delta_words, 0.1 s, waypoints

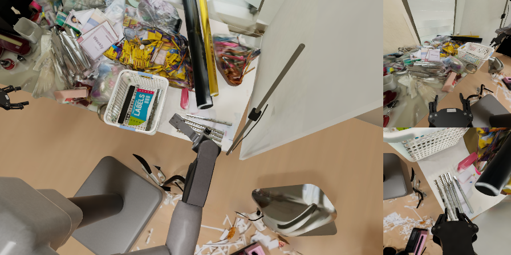R 36 983 201, -1 94 34, 65 -25 72, 25. L -693 914 351, 69 57 45, 55 -1 -84, 70. Camera 1064, 0 97 23, 100 1 0

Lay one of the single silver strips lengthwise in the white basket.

R down 27 away 22 tipnear 2 ccw 11 tipright 10 close 1
